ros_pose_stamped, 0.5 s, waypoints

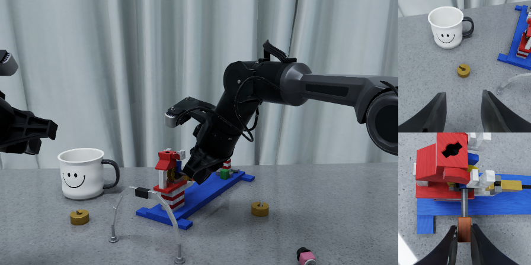R 433 7 94, 45 32 -84, 80 -56 21, 11. L 280 259 199, 81 -15 -57, -19 -98 -1, 32. Camera -287 31 369, 96 -3 -27, -3 -100 0
right_pose: {position: {x: 0.4325, y: 0.0074, z: 0.0943}, orientation: {x: -0.835, y: -0.469, z: -0.285, w: 0.032}}
right_gripper: {position: 0.0111}
left_pose: {position: {x: 0.2797, y: 0.2594, z: 0.1992}, orientation: {x: 0.882, y: -0.085, z: 0.461, w: 0.040}}
left_gripper: {position: 0.0318}

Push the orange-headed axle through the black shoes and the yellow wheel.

right_pose: {position: {x: 0.4341, y: 0.0096, z: 0.0904}, orientation: {x: -0.836, y: -0.469, z: -0.282, w: 0.034}}
right_gripper: {position: 0.0000}
left_pose: {position: {x: 0.2796, y: 0.2592, z: 0.1993}, orientation: {x: 0.882, y: -0.085, z: 0.462, w: 0.040}}
left_gripper: {position: 0.0317}
